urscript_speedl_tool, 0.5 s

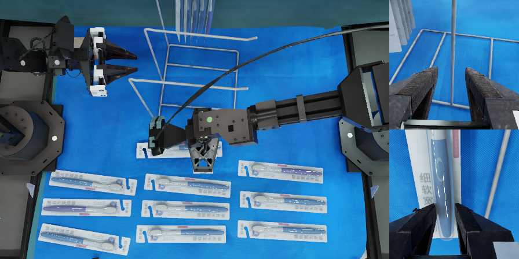R 32 738 134, 4 100 -1, 0 1 100, 17. L -138 621 312, 98 17 8, 8 2 -100, 26. Camera 768, 1 97 24, 100 -1 0

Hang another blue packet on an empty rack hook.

speedl(in_tool([-0.266, 0.006, 0.003, 0.00, 0.00, 0.09]), a=5) # right
rq_move(249) # right
speedl(in_tool([0.000, 0.000, 0.000, 0.00, 0.00, 0.00]), a=5) # left
rq_move(149) # left
